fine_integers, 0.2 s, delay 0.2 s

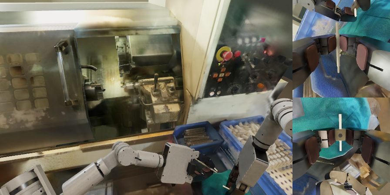R 302 -380 73, -20 12 -97, -82 53 23, 29. L 395 -319 107, 13 -88 -45, -61 28 -74, 18. Base. Camera 58 1 797, 80 0 -60, 0 -100 0
30188,-37979,7256,14374,-26435,-3101,2864,39520,-31939,10654,9083,-23187,14959,1805,0,0,0

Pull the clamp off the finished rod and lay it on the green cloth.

30151,-37826,6140,14385,-26446,-3147,2868,39400,-31961,10584,8661,-23566,15074,1782,2,3,-6
